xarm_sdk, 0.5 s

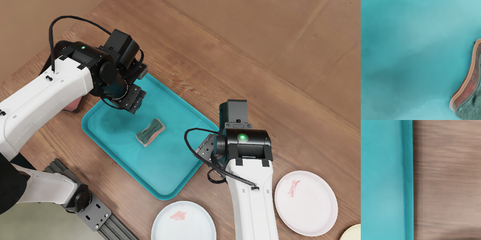R 315 16 142, -2 13 -99, 0 -99 -13, 70. L 296 314 146, 16 5 -98, 20 -98 -2, 69. Camera 167 7 761, 27 23 -93, 65 -76 0
right.set_servo_cartesian([314.7, 16.0, 142.1, -172.4, 0.9, 0.3])
right.set_gripper_position(626)
left.set_servo_cartesian([296.0, 313.5, 145.9, -178.9, -9.9, 11.5])
left.set_gripper_position(622)

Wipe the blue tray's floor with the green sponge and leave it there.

finish()
